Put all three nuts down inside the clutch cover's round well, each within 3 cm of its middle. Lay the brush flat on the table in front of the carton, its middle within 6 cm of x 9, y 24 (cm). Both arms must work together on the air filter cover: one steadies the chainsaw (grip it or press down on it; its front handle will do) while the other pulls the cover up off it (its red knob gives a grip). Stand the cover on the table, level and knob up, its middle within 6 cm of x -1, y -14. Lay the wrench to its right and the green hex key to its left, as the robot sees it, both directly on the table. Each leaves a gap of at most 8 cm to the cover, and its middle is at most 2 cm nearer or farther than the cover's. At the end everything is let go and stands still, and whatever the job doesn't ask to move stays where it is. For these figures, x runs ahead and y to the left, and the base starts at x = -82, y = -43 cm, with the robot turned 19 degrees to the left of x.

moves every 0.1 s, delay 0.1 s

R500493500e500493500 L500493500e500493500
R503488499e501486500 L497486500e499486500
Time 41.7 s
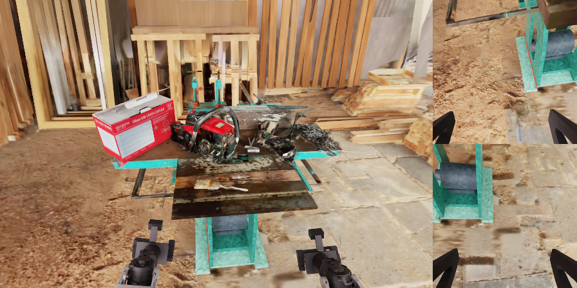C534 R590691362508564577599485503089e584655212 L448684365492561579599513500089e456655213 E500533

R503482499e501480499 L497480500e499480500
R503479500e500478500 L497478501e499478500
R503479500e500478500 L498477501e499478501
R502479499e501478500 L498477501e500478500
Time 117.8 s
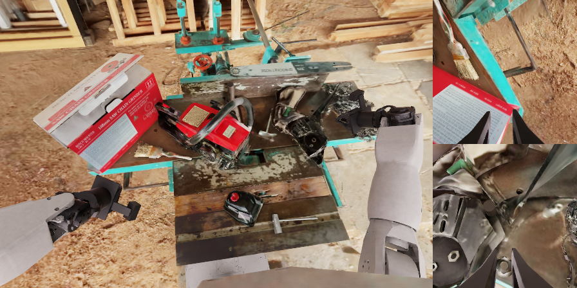C562 R613677369464578551585504552015e591647242 L423663297502588547462544419021e359564199 E492561

R472502471493491494490
R472501471493491494490
R474503474493491495490
R476506477493491495490
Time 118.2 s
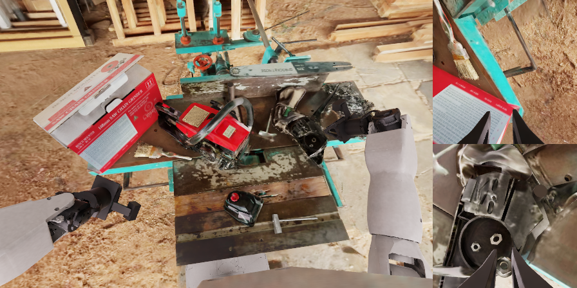C562 R600678358464585538578504563015e593648234 L423663297502588547462544419021e359564199 E492561

R484511489496495497490
R489515498e485502501
R491517504e479503505
R487520506
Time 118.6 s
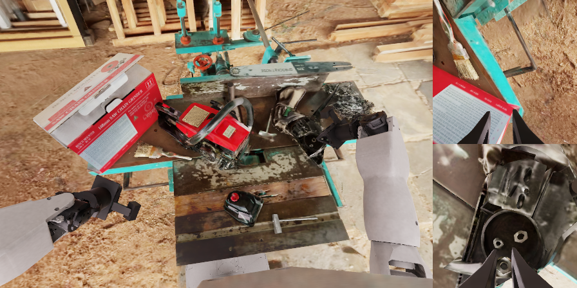C562 R596685355467588533576504565015e593648232 L423663297502588547462544419021e359564199 E492561

R487518509
R490517509
R492513507
R492510505
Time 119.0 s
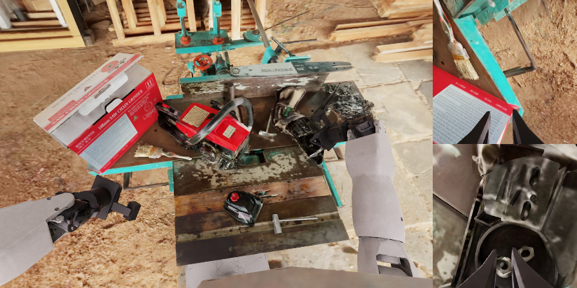C562 R593692357466588533575504565015e587649234 L423663297502588547462544419021e359564199 E492561

R493508505e487500506
R494506504e487500506
R493503503
R496500502
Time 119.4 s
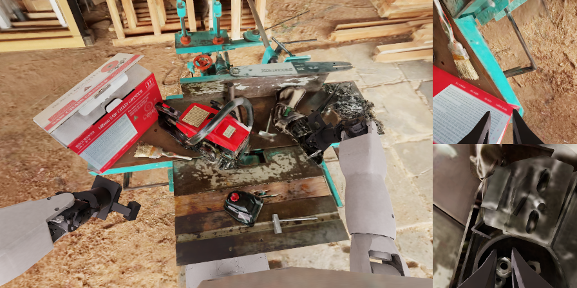C562 R591695359466588533575504566015e584649235 L423663297502588547462544419021e359564199 E492561

R499499501
R499498501
R499498501
R499498501
R499498501
R499498501
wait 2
R499499500500500500514
R499499500500500500506
hold
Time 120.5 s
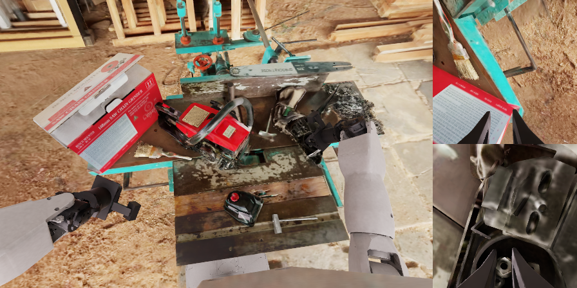C562 R591695359466588533575504566022e584649236 L423663297502588547462544419021e359564199 E492561

hold
hold
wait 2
R504490496
R508481492
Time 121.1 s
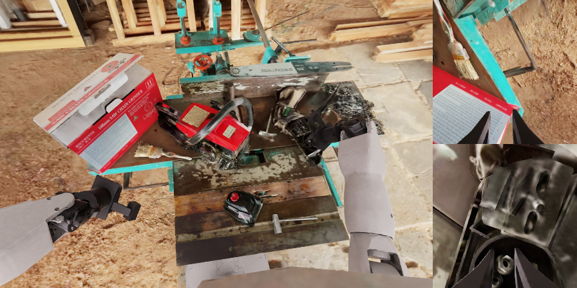C562 R590694359465588533575505566020e585649235 L423663297502588547462544419021e359564199 E492561

R511471490
R516469490
R516471497500498497500
R511474505500496496500
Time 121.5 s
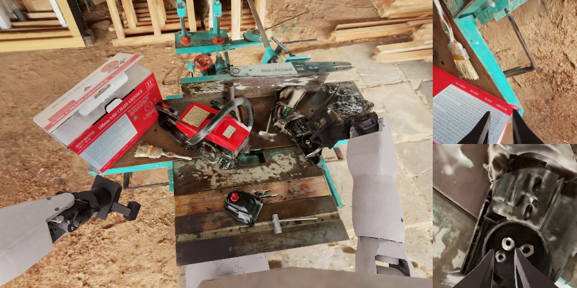C562 R593683355464587532574506567020e588648235 L423663297502588547462544419021e359564199 E492561

R500481525501491494500
R490488542501486492500
R485490552501483492500
R488489555501484492500
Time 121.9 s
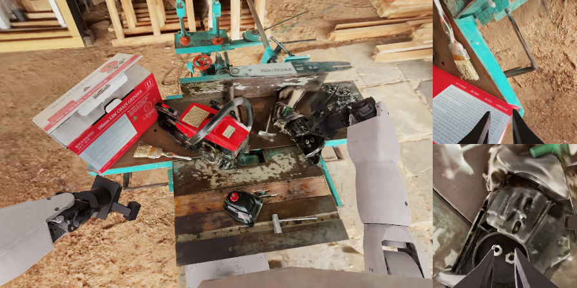C562 R588680367466591525560500580020e594645246 L423663297502588547462544419021e359564199 E492561

R490492553501485492500
R490495553501485492500e509472556
R493501545501489494500e506475547
R498505539501493495500e500478539
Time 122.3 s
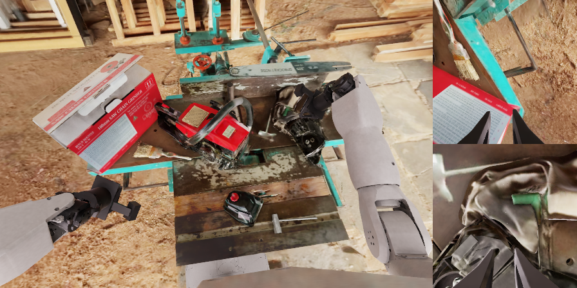C562 R581680385469593519543495590020e595637265 L423663297502588547462544419021e359564199 E492561

R504511529501498497500
R505516522
R503518512
R500514507
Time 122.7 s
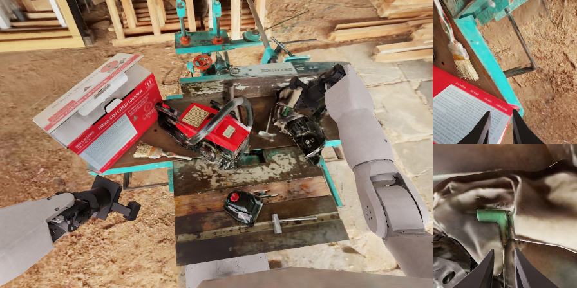C562 R584686395472594520542493591020e593632275 L423663297502588547462544419021e359564199 E492561

R499506504
R500501502
R502497502
R502498501
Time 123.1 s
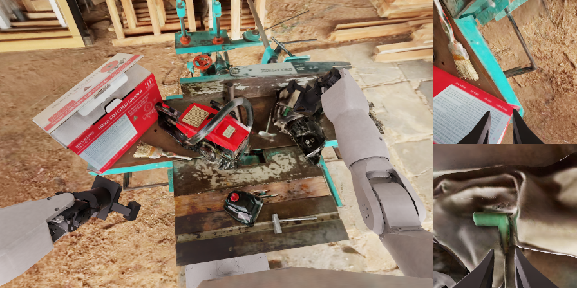C562 R583688395471594519541494591020e592631276 L423663297502588547462544419021e359564199 E492561

R503499501
R503499501
R502499501
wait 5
R498501501
R497504501
R497503501500500501500
R497505500
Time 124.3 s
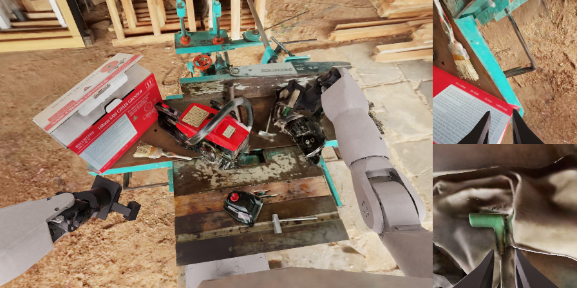C562 R583689396472594520541493591020e592631277 L423663297502588547462544419021e359564199 E492561

R497507501
R497506501
R498505500
R498506500
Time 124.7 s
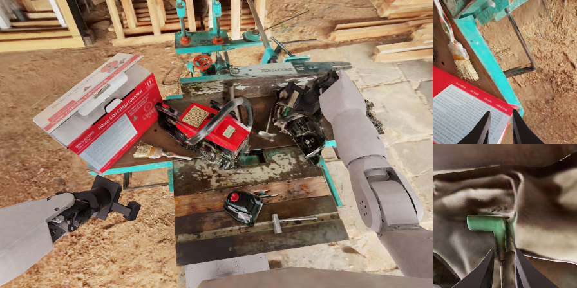C562 R582691396472594520541493591020e591631277 L423663297502588547462544419021e359564199 E492561

R499506500
R498506500
R498505500
R498504500
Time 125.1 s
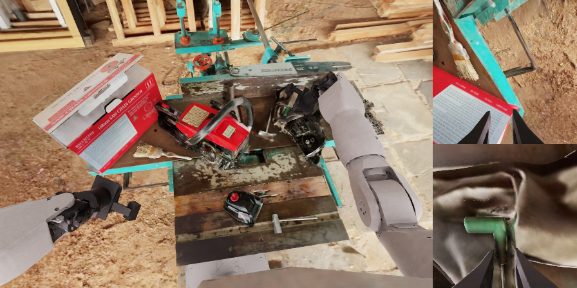C562 R582694396472594520541493591020e590631278 L423663297502588547462544419021e359564199 E492561

R499504500
R499505500
R499505500
R498502500
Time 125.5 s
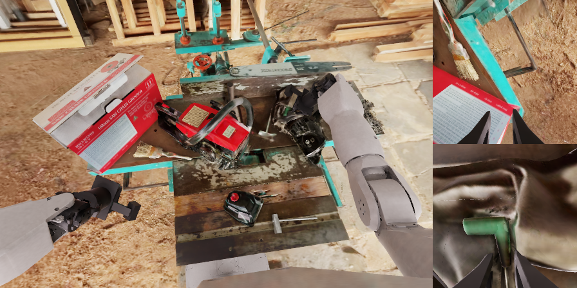C562 R583695396471594520541493591020e590631278 L423663297502588547462544419021e359564199 E492561

R498502499
R499502499
R498501499
R498501499
R499501499
hold
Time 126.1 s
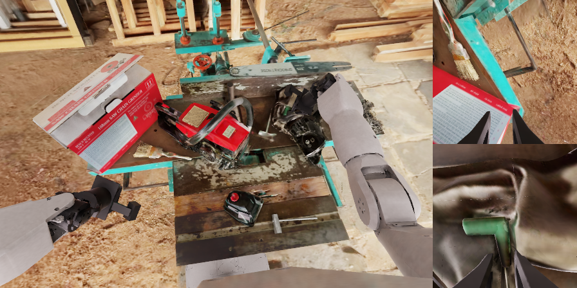C562 R582695397471594520541493591020e590630278 L423663297502588547462544419021e359564199 E492561

hold
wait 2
R500499500500501500480
R500499500500501500480
R500499500501500500490
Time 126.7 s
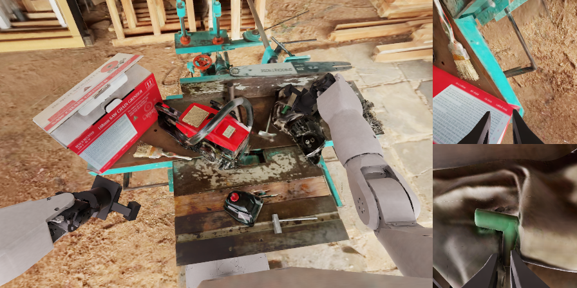C562 R582695397471594520542493591012e589630279 L423663297502588547462544419021e359564199 E492561

R500498500501500500490
R500500499500500500490
hold
hold
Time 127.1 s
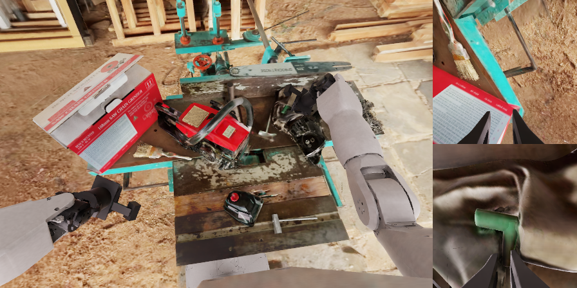C562 R582695397471594520542493591012e589631278 L423663297502588547462544419021e359564199 E492561

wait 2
R497495501
R494490503
R490485505
R489480507
R491471501
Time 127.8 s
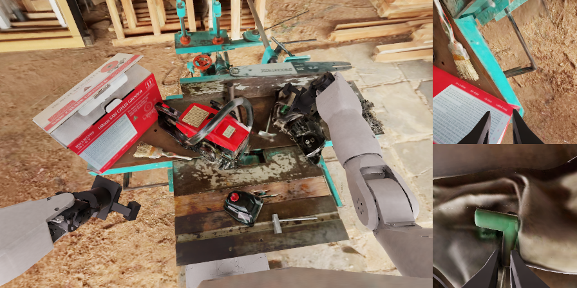C562 R579693397471594519542495591012e589631278 L423663297502588547462544419021e359564199 E492561

R494463497
R498455489
R502454480
R501466463501499498490
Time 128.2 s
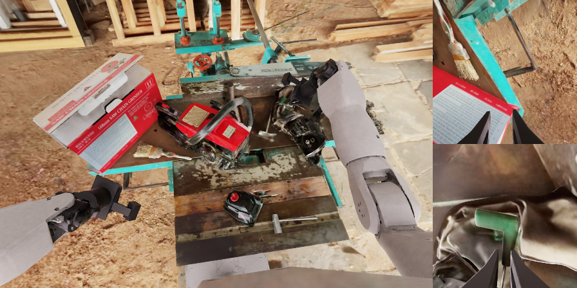C562 R574674393469593520541494591012e592633273 L423663297502588547462544419021e359564199 E492561

R497478450500497498490e534514457
R492494436499496499490e537515447
R493501432499495499490
R491503429500496499490
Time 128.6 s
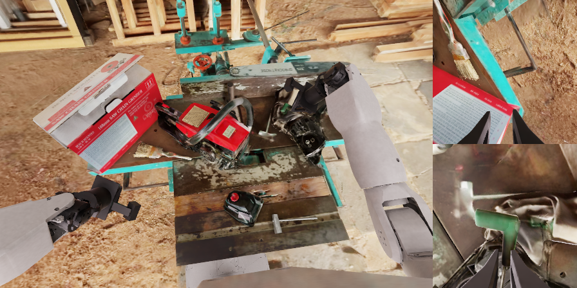C562 R572669373470593519537493592012e602638257 L423663297502588547462544419021e359564199 E492561

R484503424500495499490e530509438
R476501422500494499490e530505439
R473501421500493499490e528502440
R467501424499494499490e520501445
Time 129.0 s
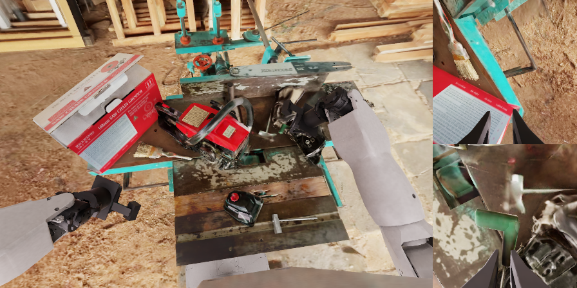C562 R564669349468593518532493594012e609642238 L423663297502588547462544419021e359564199 E492561

R460501427499494500490e511501450
R453501436499494500490
R453501447500495500490
R449498455500495500490
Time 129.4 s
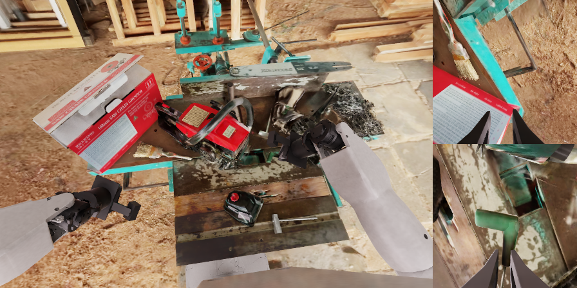C562 R546671322468594513524495597012e612643222 L423663297502588547462544419021e359564199 E492561

R448497459501495500490
R444497465501495500490
R442498469500495501490e466511490
R437500481500495501490e454514498
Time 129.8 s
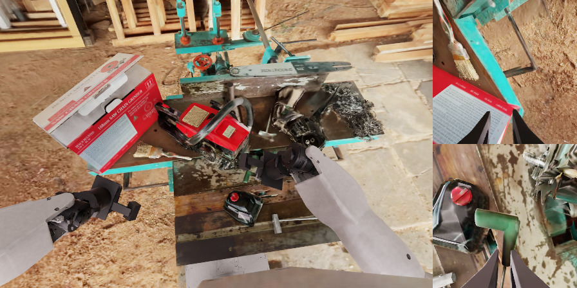C562 R525671306468594511517494598012e604646217 L423663297502588547462544419021e359564199 E492561

R431501491501496502490
R429502503501496502490
R433502513501496501490
R441504519501496500490e436506515
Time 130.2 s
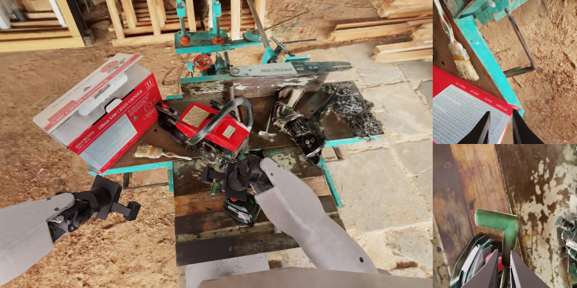C562 R497674303466594508510495599012e586650219 L423663297502588547462544419021e359564199 E492561

R446506518501496500490e434504507
R455514511e442501495
R460523503e453499491
R476527500
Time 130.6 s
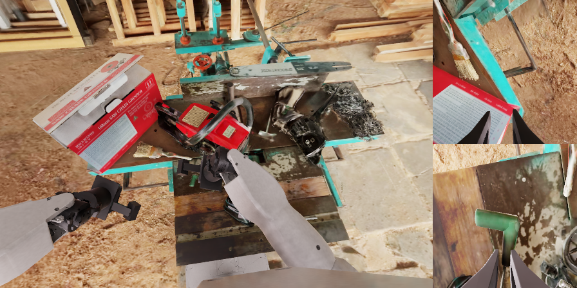C562 R481679310466593509507493599012e568651222 L423663297502588547462544419021e359564199 E492561

R491530499
R501532500
R503532500e490498487
R501524498e491498489
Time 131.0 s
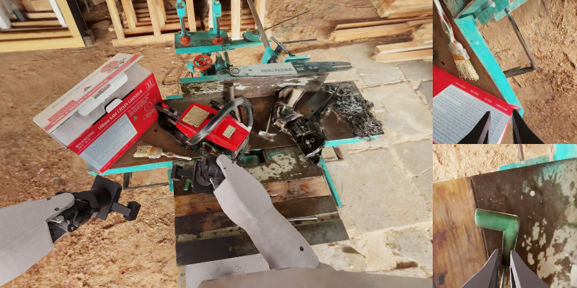C562 R480691311466594510507492599012e562651218 L423663297502588547462544419021e359564199 E492561

R496511496e501499499 Le500499500
R497508497
R501507502
R504507506
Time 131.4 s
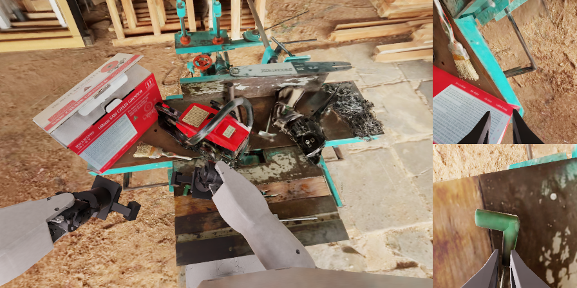C562 R478696308465593508507494600012e561651216 L423663297502588547462544419021e359564199 E492561

R503504503
hold
hold
hold
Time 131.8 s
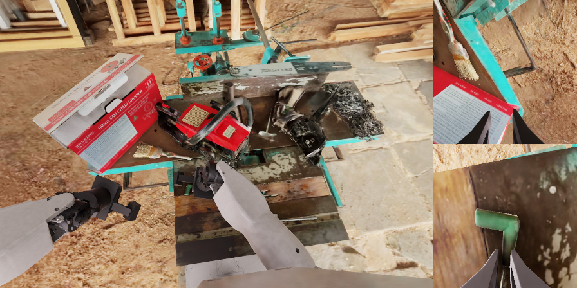C562 R479698309466594508507494600012e561651216 L423663297502588547462544419021e359564199 E492561

R500499501500499500514
R500499501500499500514
R501499501500500500511
hold
hold
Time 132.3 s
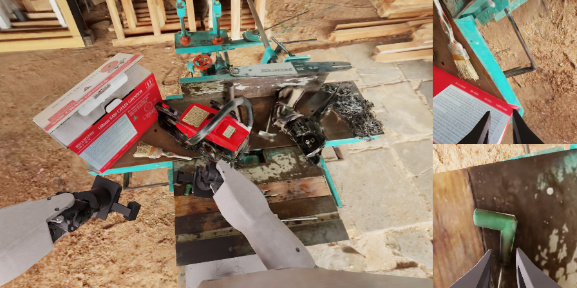C562 R479697309465593508507494600023e561651217 L423663297502588547462544419021e359564199 E492561

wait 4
R500487500
R500475500
R503459501
R504449501
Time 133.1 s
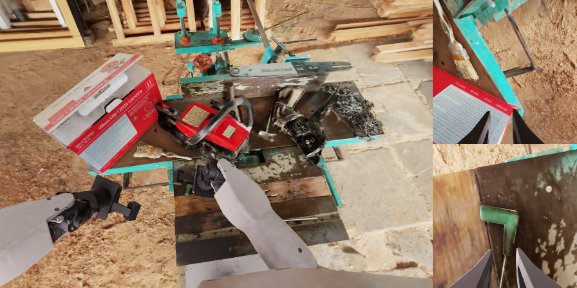C562 R480690308466594506507496600023e563651217 L423663297502588547462544419021e359564199 E492561

R515449493504500503500e509500489
R526454486505500506500e514499472
R529469476503500506500
R527483472501499505500
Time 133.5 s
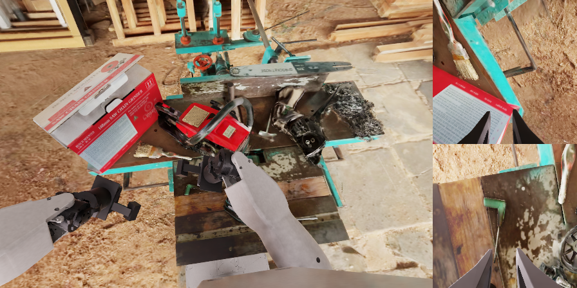C562 R487669305459590513508490599023e567651213 L423663297502588547462544419021e359564199 E492561

R520489481500499503500
R514492490500500502500e501497481
R505494497e494498489
R499497499
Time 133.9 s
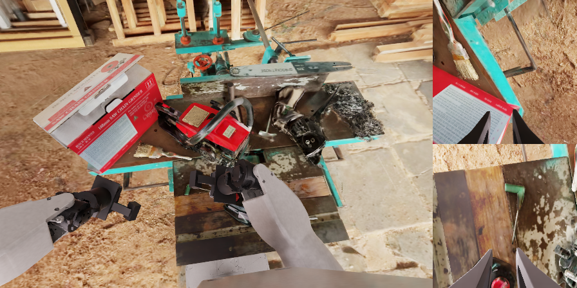C562 R494667300457589512507490599023e572651205 L423663297502588547462544419021e359564199 E492561

R497498499
R498499499
hold
R499498499
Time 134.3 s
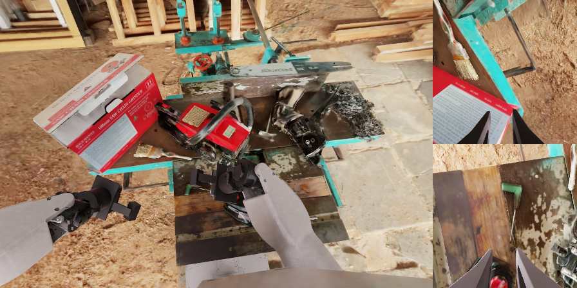C562 R494667300456589512507490599023e571651205 L423663297502588547462544419021e359564199 E492561

hold
hold
hold
hold
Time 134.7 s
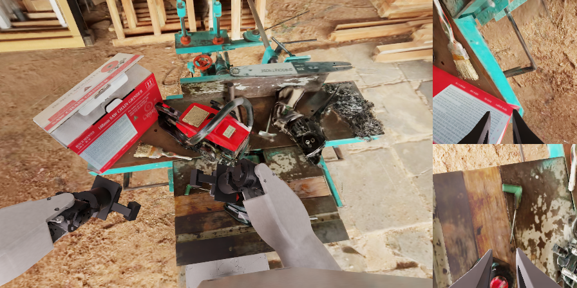C562 R493667299456589512507490599023e571651205 L423663297502588547462544419021e359564199 E492561

hold
hold
hold
hold
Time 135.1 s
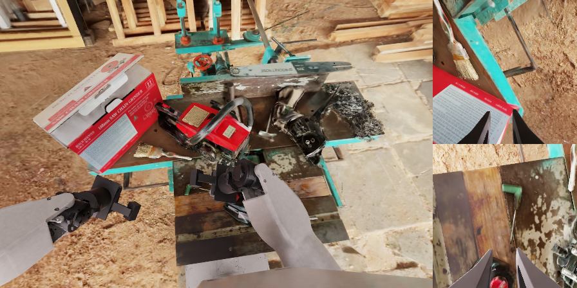C562 R493667299456589512507490599023e571651205 L423663297502588547462544419021e359564199 E492561

hold
hold
hold
hold
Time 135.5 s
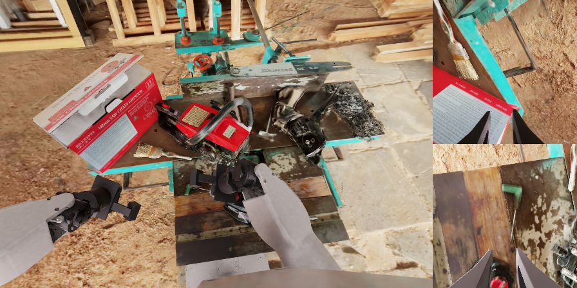C562 R493667299456589512507490599023e571651205 L423663297502588547462544419021e359564199 E492561

done
